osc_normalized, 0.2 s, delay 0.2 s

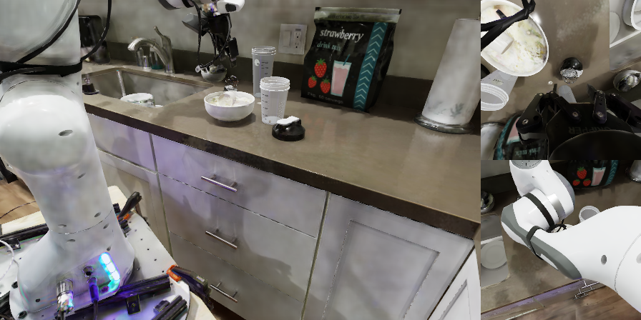R 593 313 153, 30 9 -95, 15 98 14, 73. Camera -23 -498 352, 55 66 -51, 77 -64 0

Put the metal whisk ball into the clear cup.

[-0.002, 0.002, 0.000, 0.000, 0.000, 0.000, -0.63]
